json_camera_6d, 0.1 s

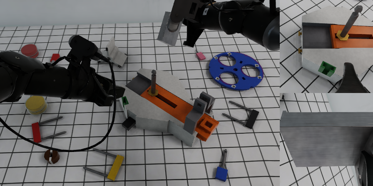R 110 -199 660, -38 -23 90, 28 -95 -13, 4. L -57 -11 561, 67 5 74, 66 42 -62, 35. Camera 581, -2 -63 -77
{"right": {"position": [0.110, -0.199, 0.660], "rotation": [-0.882, -0.208, -0.423, 0.285, -0.950, -0.127], "gripper": 0.004}, "left": {"position": [-0.057, -0.011, 0.561], "rotation": [0.343, -0.907, -0.246, 0.661, 0.419, -0.623], "gripper": 0.035}}

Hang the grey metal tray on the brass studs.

{"right": {"position": [0.085, -0.209, 0.616], "rotation": [-0.886, -0.042, -0.463, 0.208, -0.926, -0.314], "gripper": 0.000}, "left": {"position": [-0.039, -0.019, 0.548], "rotation": [0.357, -0.920, -0.163, 0.707, 0.380, -0.596], "gripper": 0.036}}
